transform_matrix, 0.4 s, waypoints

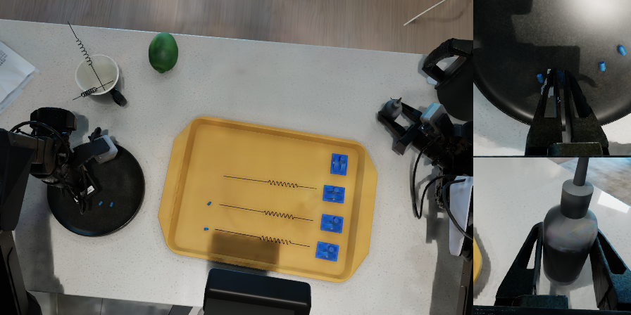R 583 -224 58, 58 80 -18, 81 -59 -1, 34. L 332 364 46, 9 -10 -99, -71 -70 1, 4. Camera 144 24 1118, 26 4 -96, 17 -99 0
right matrix: 0.114 0.809 0.576 0.583 0.141 -0.587 0.797 -0.224 0.984 -0.009 -0.181 0.058; gripper: 0.034
left matrix: 0.697 -0.711 0.090 0.332 -0.704 -0.703 -0.104 0.364 0.137 0.009 -0.991 0.046; gripper: 0.004

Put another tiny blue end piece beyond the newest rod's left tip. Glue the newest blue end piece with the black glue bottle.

right matrix: 0.102 0.811 0.576 0.582 0.147 -0.585 0.798 -0.224 0.984 0.003 -0.179 0.059; gripper: 0.022
left matrix: 0.695 -0.710 0.110 0.336 -0.704 -0.704 -0.099 0.365 0.148 -0.008 -0.989 0.052; gripper: 0.000
